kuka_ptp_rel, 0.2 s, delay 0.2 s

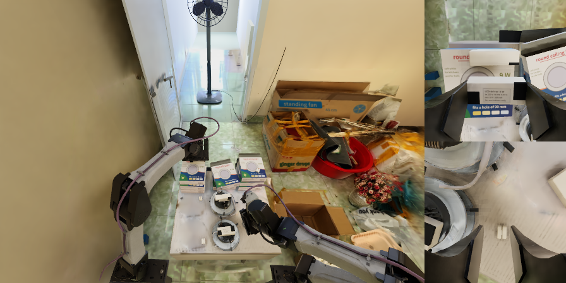R joints 50 64 28 -14 10 17, 185 -119 59, 53 37 -76, 50 -86 -7, 34. L joints -27 112 104 -49 -13 -24, 436 118 180, 58 -4 -81, 1 -100 6, 71. Camera -77 23 837, 69 3 -72, 4 -100 0

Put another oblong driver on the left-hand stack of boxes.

R: GRIP(34.3)
L: GRIP(55.6)
